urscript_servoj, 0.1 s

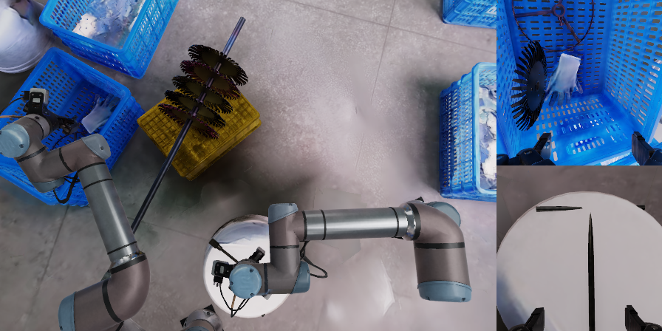R joints 156 -62 60 -87 -90 41, 160 204 285, 0 -1 -100, -43 90 0, 88. L joints 87 -53 50 -119 -98 55, 877 525 350, 52 -18 -84, 76 54 36, 87. Camera 278 141 1463, 15 -7 -99, -44 -90 0
servoj([2.7201, -1.0899, 1.0554, -1.5251, -1.5640, 0.7116]) # right
rq_move(0) # right
servoj([1.5166, -0.9258, 0.8762, -2.0846, -1.7124, 0.9586]) # left
rq_move(1) # left

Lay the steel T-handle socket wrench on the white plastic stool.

servoj([2.6816, -1.1585, 0.9972, -1.4020, -1.5644, 0.6726]) # right
rq_move(1) # right
rq_move(0) # left
